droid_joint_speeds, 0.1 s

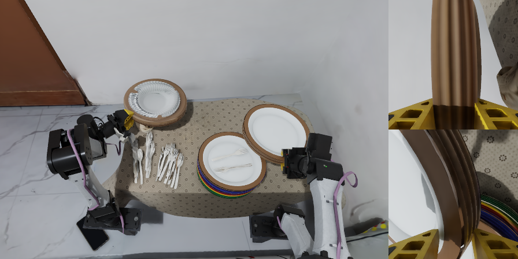R joints -10 47 46 -59 -14 78, 208 -308 172, 51 14 -85, -85 -5 -52, 29. L joints 20 104 30 63 66 99, 381 288 138, 69 -72 -8, -7 4 -100, 29. Camera -159 19 965, 51 1 -86, 5 -100 2

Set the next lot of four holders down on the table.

[-0.36, 0.13, -0.22, 0.43, 0.10, 0.21, 1.00, 0.00, 0.00, 0.00, 0.00, 0.00, 0.00, 1.00]
